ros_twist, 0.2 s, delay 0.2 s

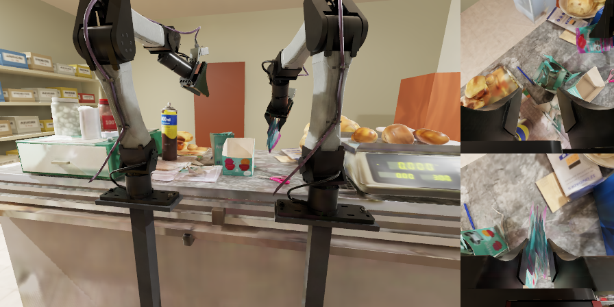R 391 -129 160, 69 -3 -73, -25 -95 -20, 31. L 350 160 294, 72 -55 -43, -64 -76 -10, 60. Camera -476 -106 243, 96 18 -22, 18 -98 0

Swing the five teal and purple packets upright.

right_twist: {linear: {x: 0.094, y: 0.077, z: -0.084}, angular: {x: -0.12, y: -0.65, z: 0.51}}
right_gripper: {position: 0.000}
left_twist: {linear: {x: -0.012, y: -0.014, z: -0.009}, angular: {x: -0.01, y: 0.01, z: -0.02}}
left_gripper: {position: 0.060}
